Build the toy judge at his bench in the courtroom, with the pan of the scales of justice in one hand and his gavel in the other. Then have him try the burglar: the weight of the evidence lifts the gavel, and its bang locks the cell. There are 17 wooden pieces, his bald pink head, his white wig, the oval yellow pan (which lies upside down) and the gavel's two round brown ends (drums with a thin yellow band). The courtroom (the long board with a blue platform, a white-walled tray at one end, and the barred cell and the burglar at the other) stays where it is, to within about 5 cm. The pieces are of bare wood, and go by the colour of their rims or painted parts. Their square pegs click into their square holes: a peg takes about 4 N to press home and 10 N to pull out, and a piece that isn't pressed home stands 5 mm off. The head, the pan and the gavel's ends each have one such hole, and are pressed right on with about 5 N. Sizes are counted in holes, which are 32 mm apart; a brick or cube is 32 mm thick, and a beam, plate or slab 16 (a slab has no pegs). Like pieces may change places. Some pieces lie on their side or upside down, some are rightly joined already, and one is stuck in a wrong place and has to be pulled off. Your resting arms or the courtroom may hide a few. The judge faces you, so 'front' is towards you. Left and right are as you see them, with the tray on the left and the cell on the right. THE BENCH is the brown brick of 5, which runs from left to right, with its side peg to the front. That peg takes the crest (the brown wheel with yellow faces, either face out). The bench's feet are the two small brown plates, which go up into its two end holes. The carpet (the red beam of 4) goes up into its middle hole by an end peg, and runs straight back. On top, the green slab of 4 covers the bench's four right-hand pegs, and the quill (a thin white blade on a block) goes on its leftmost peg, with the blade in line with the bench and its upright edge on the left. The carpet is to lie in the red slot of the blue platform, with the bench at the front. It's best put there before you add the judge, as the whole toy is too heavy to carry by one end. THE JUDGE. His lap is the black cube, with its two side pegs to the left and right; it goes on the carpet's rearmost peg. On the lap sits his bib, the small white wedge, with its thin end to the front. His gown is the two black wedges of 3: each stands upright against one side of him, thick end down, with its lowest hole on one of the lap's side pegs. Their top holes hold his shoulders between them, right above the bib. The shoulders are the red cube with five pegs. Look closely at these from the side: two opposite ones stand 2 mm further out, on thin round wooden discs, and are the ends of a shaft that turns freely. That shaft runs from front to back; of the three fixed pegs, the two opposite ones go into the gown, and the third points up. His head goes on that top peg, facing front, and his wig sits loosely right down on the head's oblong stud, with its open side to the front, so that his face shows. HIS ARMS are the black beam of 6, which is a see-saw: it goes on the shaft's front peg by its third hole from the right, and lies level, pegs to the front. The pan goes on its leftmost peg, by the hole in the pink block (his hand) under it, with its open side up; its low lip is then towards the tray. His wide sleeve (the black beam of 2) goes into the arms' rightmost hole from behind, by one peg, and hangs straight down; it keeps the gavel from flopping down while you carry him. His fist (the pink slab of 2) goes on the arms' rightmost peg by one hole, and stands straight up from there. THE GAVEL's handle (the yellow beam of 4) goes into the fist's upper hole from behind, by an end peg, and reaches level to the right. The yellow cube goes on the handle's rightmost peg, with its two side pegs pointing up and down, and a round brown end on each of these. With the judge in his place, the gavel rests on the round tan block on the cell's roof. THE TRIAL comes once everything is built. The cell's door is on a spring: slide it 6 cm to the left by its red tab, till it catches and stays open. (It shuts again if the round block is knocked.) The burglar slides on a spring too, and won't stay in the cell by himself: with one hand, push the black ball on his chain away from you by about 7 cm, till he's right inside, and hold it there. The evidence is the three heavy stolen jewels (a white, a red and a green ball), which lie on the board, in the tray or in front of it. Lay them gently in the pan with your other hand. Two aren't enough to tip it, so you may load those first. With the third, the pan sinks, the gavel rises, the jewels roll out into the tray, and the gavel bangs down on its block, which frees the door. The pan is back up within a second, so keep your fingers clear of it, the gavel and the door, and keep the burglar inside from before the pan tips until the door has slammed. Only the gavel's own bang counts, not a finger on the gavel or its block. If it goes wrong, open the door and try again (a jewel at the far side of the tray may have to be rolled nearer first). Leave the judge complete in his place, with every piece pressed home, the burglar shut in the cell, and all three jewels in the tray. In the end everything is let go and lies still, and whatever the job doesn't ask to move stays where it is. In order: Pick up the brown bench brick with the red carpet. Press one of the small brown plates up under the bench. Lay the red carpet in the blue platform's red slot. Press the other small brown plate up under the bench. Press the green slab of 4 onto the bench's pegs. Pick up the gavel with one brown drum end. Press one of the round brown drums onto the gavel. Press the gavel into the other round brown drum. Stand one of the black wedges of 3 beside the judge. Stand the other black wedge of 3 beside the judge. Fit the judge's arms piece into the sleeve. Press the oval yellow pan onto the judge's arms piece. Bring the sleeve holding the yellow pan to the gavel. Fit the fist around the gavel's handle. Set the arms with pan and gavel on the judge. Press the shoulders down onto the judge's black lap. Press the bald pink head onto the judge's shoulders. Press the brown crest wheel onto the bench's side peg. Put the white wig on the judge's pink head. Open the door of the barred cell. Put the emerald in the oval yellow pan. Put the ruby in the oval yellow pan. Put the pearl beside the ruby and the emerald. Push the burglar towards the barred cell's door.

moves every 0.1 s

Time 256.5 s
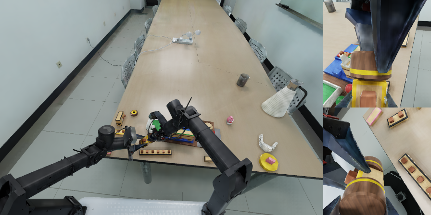C547 R492650340429570495554558561044 L486654340593525528524516404031

R496495498500499503490
R496495498500498503490
R496495498500498503490
R496495498500498503490
R496496498500499503490
R496496498500499503521
R496496498500498503521
R496496498500498503518
R497497499 L499502502
